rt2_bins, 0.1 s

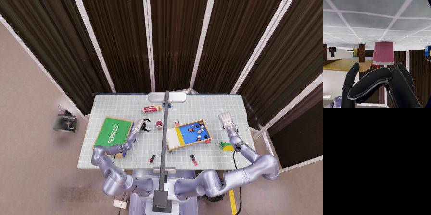R 438 -407 229, -4 17 -98, 98 20 0, 44, tips -32 91 115, -50 126 136, -43 80 79, -55 82 65, -70 76 55. L 474 130 60, 9 -94 -34, 99 10 -2, 74, tips 32 80 128, 50 139 140, 44 69 83, 55 73 67, 70 70 57. Camera -106 -2 1348, 51 3 -86, 4 -100 -1

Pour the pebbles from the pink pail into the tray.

0 128 128 128 128 128 128 129 128 128 128 128 128 128 128 128 128 128 128 128 128 128 128 131 126 128 120 125 131 46 128 128 128 128 128 128 128 128 128 128 128 128 128 128 128
